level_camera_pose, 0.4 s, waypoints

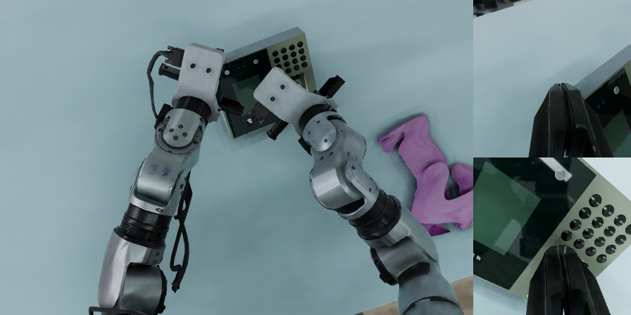R 74 768 253, -31 66 68, 63 -39 67, 0. L -26 729 285, 29 41 86, 95 1 -32, 0. Camera 847, 0 98 18, 100 0 0
R518692313469566568563461567000 L494682321529541586595501468000

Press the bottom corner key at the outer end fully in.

R517691315470564571564458565000 L494686320529545585595500468000
